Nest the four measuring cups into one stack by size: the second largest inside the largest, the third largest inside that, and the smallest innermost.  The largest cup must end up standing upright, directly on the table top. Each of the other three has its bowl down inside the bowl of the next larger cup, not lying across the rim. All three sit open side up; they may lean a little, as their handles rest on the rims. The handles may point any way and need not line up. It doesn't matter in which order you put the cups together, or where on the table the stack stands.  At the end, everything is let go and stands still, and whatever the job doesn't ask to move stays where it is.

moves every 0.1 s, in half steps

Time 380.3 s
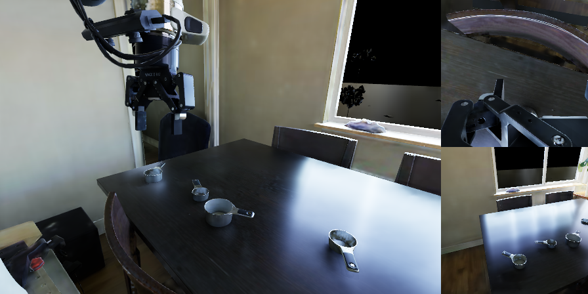C519 R470534356497598483414506551088e392431286

R497506514500498500468
R493514527500498500468
R481532566503494499472
R473548601504492500482
R460562639506490500492
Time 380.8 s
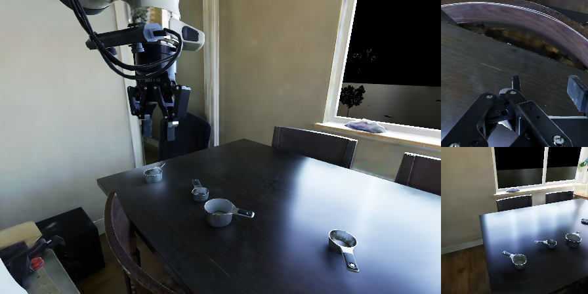C519 R468538365498599484412506547056e395430290

R453570662506488500500
R453572677504486500500
R454572684504486502500
R455572687506488502500
R456574690505488504500
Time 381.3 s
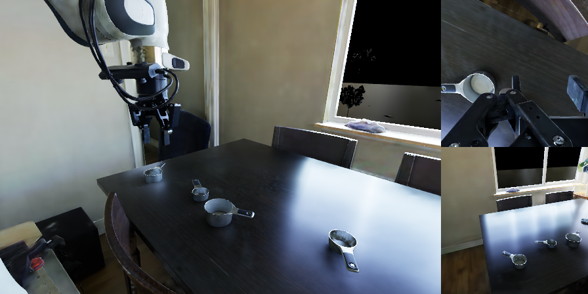C519 R458550395501599489407506537056e408427310

R458576690505488504500
R456576692505488504500
R455576693507488505500
R457576694507486503500
R458576695506486502500
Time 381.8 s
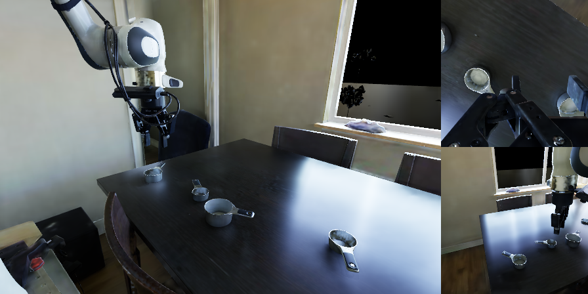C519 R448563427500600493404502527056e420432336

R461576694506486500500
R460576696506486500500
R462578696506486500500
R463578695506486500500
R464578693507486499500
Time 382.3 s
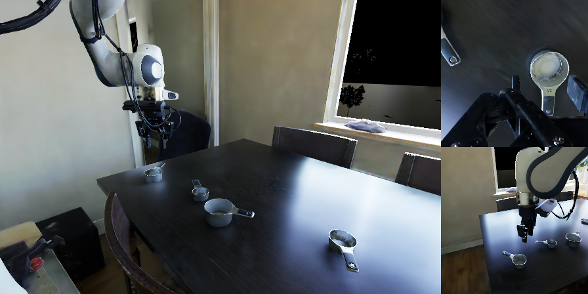C519 R439576460500600498401500517056e426447360

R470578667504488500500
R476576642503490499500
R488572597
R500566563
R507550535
